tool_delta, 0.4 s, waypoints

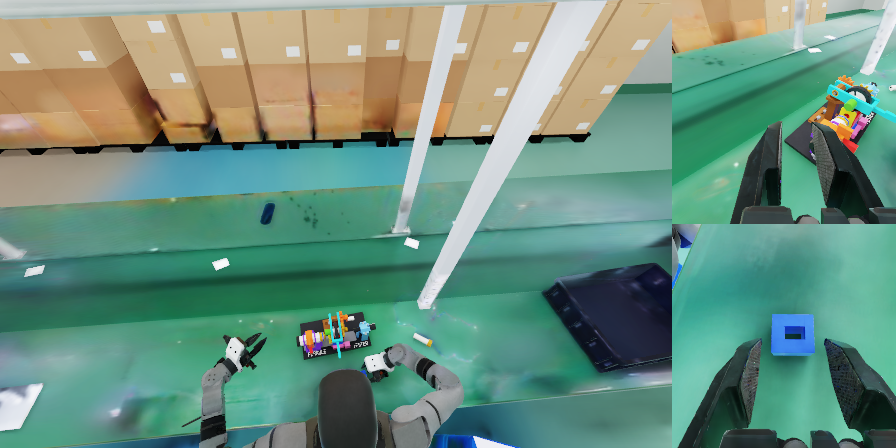R 98 1104 250, -67 71 -20, -28 1 96, 44. L -249 895 310, 59 23 78, 80 0 -60, 20. Camera 1129, -1 75 66, 100 1 0

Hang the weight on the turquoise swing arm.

R498499514500499500501 L500500500500500500499
